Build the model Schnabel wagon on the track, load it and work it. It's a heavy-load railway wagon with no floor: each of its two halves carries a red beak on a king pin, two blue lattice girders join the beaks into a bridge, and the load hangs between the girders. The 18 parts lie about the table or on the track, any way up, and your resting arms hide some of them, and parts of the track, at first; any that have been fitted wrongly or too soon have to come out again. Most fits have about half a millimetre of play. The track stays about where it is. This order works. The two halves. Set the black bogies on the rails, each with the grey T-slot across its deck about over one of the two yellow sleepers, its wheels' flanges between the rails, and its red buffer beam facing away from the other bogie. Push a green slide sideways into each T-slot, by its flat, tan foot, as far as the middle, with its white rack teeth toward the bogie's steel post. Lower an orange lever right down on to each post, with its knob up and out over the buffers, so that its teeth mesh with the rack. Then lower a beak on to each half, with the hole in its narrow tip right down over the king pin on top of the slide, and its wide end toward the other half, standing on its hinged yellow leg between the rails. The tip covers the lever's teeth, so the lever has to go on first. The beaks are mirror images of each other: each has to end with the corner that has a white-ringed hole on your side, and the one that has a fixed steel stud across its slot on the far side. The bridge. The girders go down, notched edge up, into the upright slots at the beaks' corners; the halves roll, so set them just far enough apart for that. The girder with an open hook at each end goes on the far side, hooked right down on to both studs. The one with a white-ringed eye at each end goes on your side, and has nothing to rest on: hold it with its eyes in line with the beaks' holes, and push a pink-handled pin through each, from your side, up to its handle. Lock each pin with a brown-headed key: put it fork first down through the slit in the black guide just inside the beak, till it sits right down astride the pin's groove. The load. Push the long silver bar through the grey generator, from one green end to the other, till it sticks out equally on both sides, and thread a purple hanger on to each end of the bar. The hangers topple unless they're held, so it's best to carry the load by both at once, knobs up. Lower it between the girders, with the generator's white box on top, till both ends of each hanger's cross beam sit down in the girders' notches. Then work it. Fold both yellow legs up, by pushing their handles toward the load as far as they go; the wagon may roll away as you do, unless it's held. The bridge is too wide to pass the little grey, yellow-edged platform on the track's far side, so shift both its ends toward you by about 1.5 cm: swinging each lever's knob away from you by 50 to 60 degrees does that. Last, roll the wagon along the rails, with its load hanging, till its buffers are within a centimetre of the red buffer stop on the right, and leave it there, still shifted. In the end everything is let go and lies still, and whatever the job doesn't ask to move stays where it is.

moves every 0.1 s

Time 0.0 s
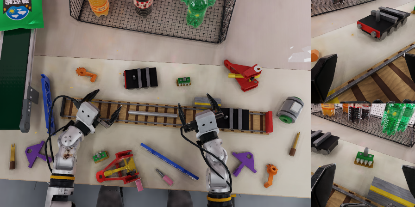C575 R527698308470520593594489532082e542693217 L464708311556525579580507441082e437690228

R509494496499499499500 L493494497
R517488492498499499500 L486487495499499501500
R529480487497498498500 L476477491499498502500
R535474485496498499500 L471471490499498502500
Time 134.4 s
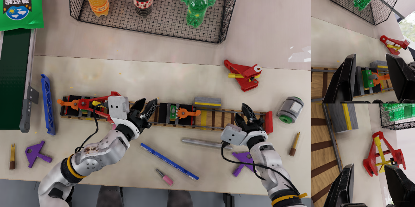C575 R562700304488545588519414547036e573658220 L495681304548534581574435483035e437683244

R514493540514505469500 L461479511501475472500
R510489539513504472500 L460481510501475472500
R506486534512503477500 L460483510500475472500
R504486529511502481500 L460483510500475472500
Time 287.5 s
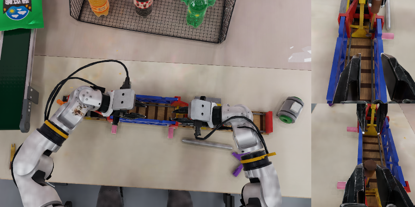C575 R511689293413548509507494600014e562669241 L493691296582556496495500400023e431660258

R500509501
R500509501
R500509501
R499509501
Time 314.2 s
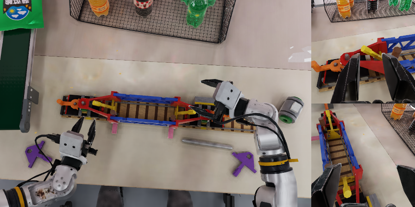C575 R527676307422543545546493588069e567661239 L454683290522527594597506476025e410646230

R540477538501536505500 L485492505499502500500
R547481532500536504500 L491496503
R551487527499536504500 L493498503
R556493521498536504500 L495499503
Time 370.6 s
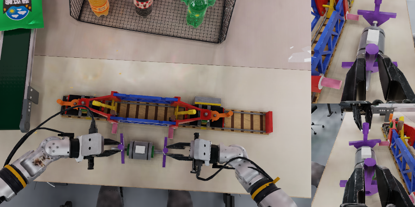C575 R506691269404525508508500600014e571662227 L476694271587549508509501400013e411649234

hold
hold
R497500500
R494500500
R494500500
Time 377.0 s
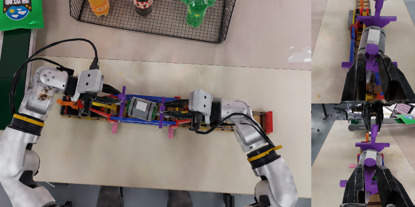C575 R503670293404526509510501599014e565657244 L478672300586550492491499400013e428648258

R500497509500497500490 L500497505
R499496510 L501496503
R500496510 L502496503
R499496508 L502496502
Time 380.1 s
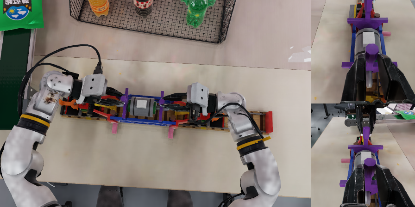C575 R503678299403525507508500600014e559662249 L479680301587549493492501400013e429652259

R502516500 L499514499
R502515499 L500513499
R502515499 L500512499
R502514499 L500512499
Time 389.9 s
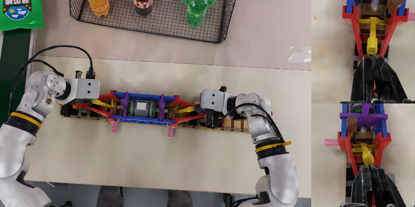C575 R527692299432573511512496599003e564654246 L454693305538592504501504400002e427641258

R467504496499496504500 L538501495499507496500
R468505495499495504500 L539502493499509495500
R467507492499494504500 L543503491498512494500
R466508491498493505500 L545504489498513493500
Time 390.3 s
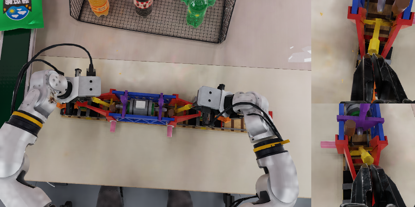C575 R525691301433573515515494599003e564654247 L454692306536593508506506400002e428641258

R464509491498493505500 L547504488498514493500
R464510489497492505500 L550505486497515492500
R467514487495493504500 L551507484495516492500
R500500500500500500500 L500500500500500500500
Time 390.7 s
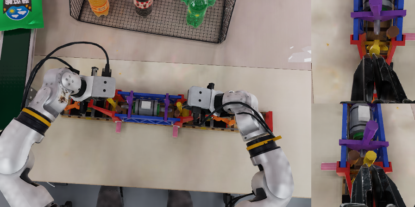C575 R518691301430571512512494599003e562655248 L466689306544590507495510401002e430640260

R500500500500500500500 L500500500500500500500
L496502498
R497505496 L513496499501506496500
R501503498 L504495500501502497500
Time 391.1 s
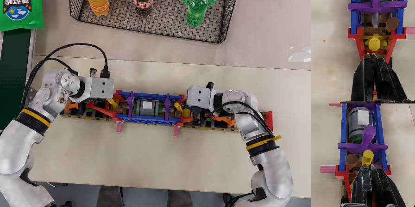C575 R518691301430570513511493599003e562655249 L464691306542591506495509400002e430640259

R501502499 L504496501
R501502499 L504497500
R501502499 L503497500
L503497500
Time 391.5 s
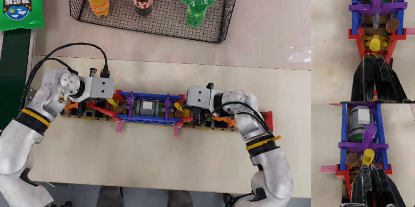C575 R518691301430570512511494599003e562655248 L464690306543590506495509401002e430640259

L502497500
L501498500
hold
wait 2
R500502499495498500500 L500501499497501499500
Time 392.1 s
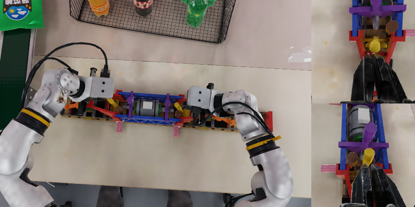C575 R518691300430570511511495599003e562655249 L465690306544590505494509401002e430641260

R501505498490497500500 L500502498494501498500
R502507499487496499500 L499504498492501497500
R503508499492498499500 L498504497490502495500
R503509500497500499500 L497505497489502494500
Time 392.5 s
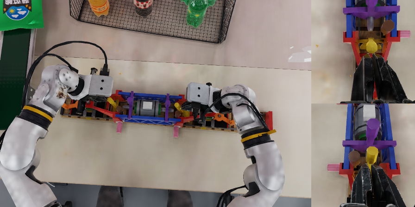C575 R518694300429571501507506600003e559656252 L465691304548588495492498400002e432643261

R501506500 L497503499492501496500
R499504501 L499503500496500494500
R496502500 L501505500499499492500
R497502500 L502505500499499492500
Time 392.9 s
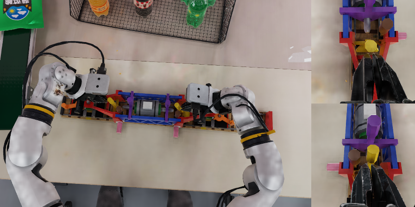C575 R518695300430571501508507599003e558656252 L465693304554583490492493401002e434646263

R497501500 L505502500500500495500
R497501500 L507500501
R496501500 L507500500
R497500500 L509501499
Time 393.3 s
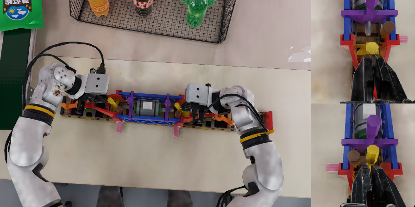C575 R517695300430571501508507599003e558656252 L466693304557582490493493401002e434647263

R497500500 L512500499
R497500500 L513500499e503493502
R497500500e499494503 L512500499e504492502
R497499500e499494503 L511500499
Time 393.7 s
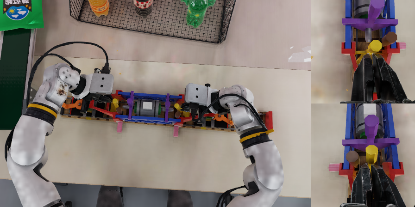C575 R517695300431572500507507599003e558656252 L469692304557582491493494400001e435645263

R498499500 L509502498
R498499500 L509502498
R498499500 L510502498
L511501498
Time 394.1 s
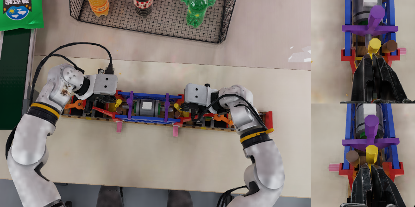C575 R517695300430572500508507599003e558655252 L471693304557581491493494400001e436645263

L511501498
L509500498
L508500498
L508500498
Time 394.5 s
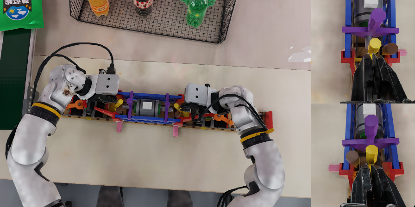C575 R517695300430572501508507599003e559655252 L472693304556582491494493400001e436644263

L508500498
L508500498
L508500498
L508500498
L508500498
R508496500 L498497498
R516493499 L491494499
R521491500 L486493499
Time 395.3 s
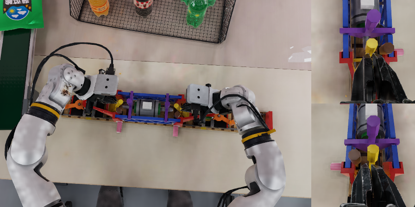C575 R519694299429571500506506600003e559655252 L471692303557581489491493401001e435644263

R518494501 L487495502
R520488501 L483490502
R525481500 L478484501
R521485500 L482486502
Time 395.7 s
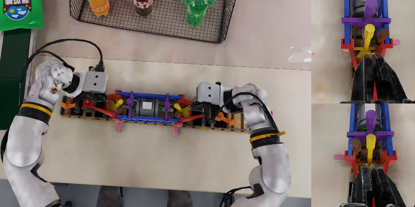C575 R524690299430571500506506600003e560653251 L466689304558581489491493401001e434643263

R513493500 L490493501
R507498500 L497499501
R506499501
R506499501
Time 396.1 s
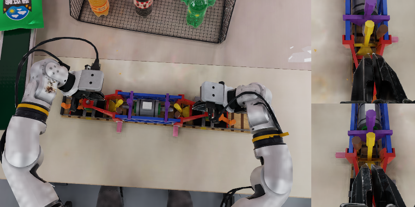C575 R526689299429571500506506600003e561652251 L464687304558581490492493401001e434643262

R506499501
R504500500
R503500500
R502500500
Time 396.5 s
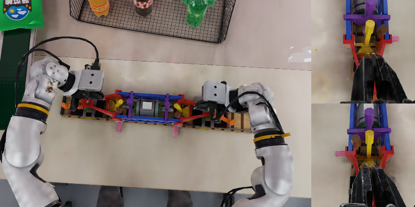C575 R527688299430571501507506600003e561652251 L463687304557581490492493401001e434642263

hold
hold
hold
R505501499500498493527 L493501499500499506527
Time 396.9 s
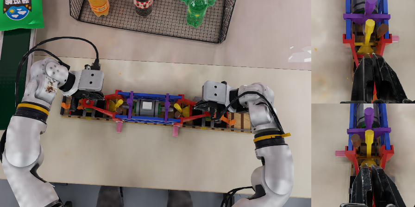C575 R527688299430572501507506600008e561651250 L463687304556582490492493401007e434642262

R508502497501497488527 L486502499501498512527
R513504494502496479515 L477503499501497521515
R514506490502494475500 L472503499501496526500
R517505489503493469500 L464503498501494532500
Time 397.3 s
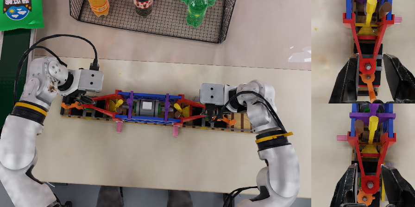C575 R531687297449586500503502600028e562646250 L456686305535593494496495400028e433637261

R519504488503492465500 L458503497501493536500
R522504488504492462500 L458509497501494536500
R523505488504492461500 L459513498501494533500
R526507488504492461500e496481501 L465518498501495527500
